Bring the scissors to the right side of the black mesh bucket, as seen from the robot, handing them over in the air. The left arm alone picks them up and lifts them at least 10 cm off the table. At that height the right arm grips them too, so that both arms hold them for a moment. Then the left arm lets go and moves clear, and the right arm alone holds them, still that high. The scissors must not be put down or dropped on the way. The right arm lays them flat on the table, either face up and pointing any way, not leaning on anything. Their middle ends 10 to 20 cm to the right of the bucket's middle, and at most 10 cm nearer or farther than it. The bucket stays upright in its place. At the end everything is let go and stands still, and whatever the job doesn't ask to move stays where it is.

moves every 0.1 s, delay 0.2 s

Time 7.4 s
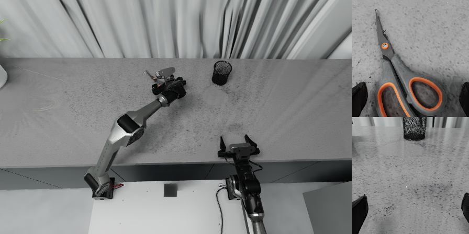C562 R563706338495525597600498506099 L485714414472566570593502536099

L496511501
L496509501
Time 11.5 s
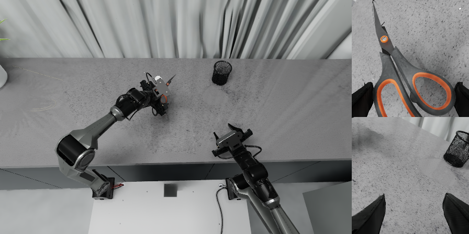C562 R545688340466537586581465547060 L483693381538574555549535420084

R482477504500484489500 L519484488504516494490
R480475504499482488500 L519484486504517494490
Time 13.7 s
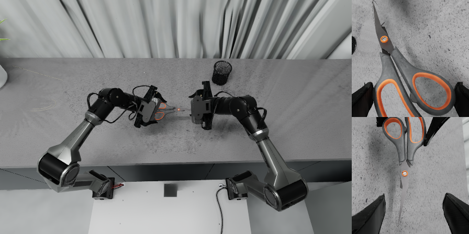C562 R513664352438568540494445583060 L485679354566574513458551425084

R496494488498495501500 L522486501495500487490
R497493487499496502500 L522487501495499487490
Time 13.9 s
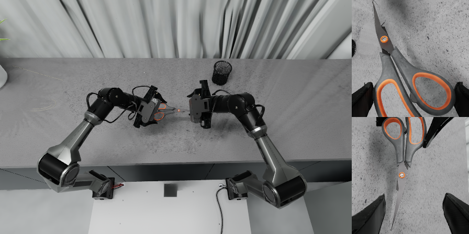C562 R512665353438569539492446583060 L485679354567573513457552426084

R497493487499496502500 L522487502495499487490
R497493487499496502500 L522487502495499488490
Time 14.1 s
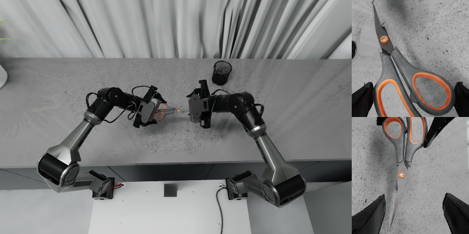C562 R512665353438569538491446583060 L485679354567573512457552426084

R497492488499497502500 L520488502495499489490
R498493491499498502500 L517491502495499490490
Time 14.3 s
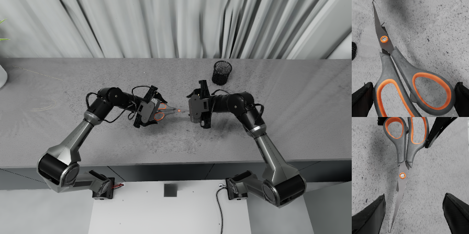C562 R512665352438569537490446584060 L486678353569572511457552426084

R499494495 L514493500496499492490
R499497497 L510494498497499494490
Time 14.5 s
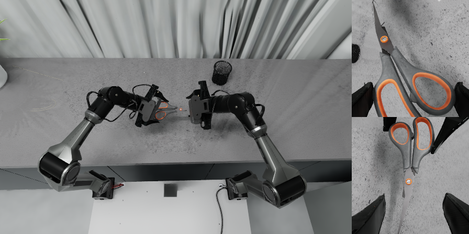C562 R512664350437569536489446584060 L488677354571570511459553425084

L506495498498499496490
L504497497
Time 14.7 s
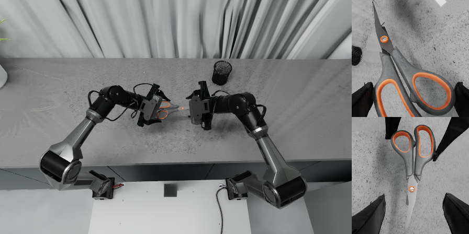C562 R511663349436568535489447584060 L489676355573568511462553424084

L502498497
L501499498
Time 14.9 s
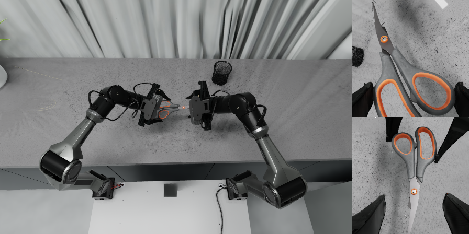C562 R511663349436568535489447584060 L490676354574567510463553424084

hold
hold
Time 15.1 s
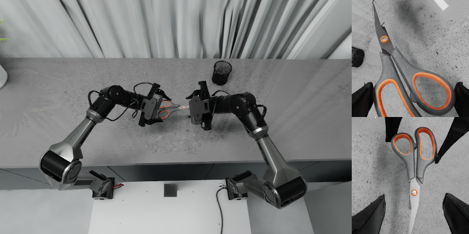C562 R511663349436568535489447584060 L490676354574566510463553423084

R493506505
R485512508499501501500
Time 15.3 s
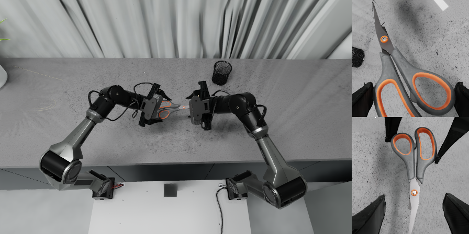C562 R511663349436568535489447584060 L490676354574566510463553423084

R482517512
R483521515497503500500
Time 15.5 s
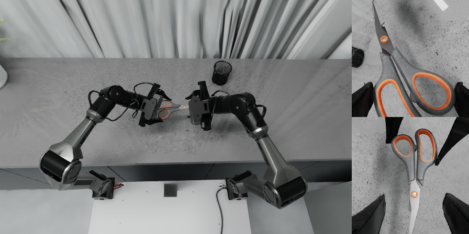C562 R509663349435568535488446583060 L490676354574566510463553423084

R487521514497503499500
R490518512498503499500
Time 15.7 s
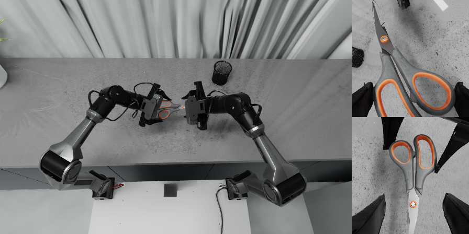C562 R506665351434567534489447584060 L490676354574566510463553423084

R493515509499503499500
R495514508499503498500
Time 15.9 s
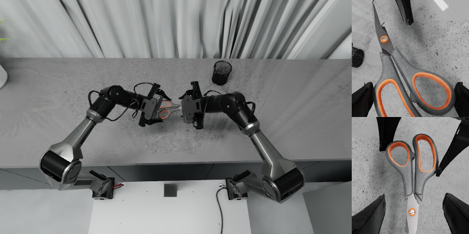C562 R504668352435568534490448585060 L490676354574566510463553423084

R496513508499502498500
R497513508
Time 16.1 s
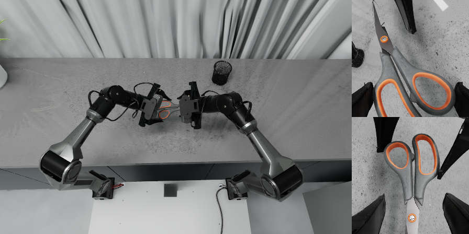C562 R503669353435568534490448585060 L490676354574566510463553423084

R497512507
R497511506500502499500
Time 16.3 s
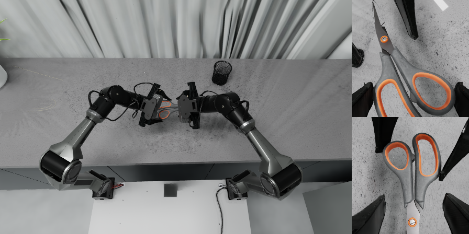C562 R502670354436569533490449586060 L490676354574566510463553423084

R499508505
R500506504
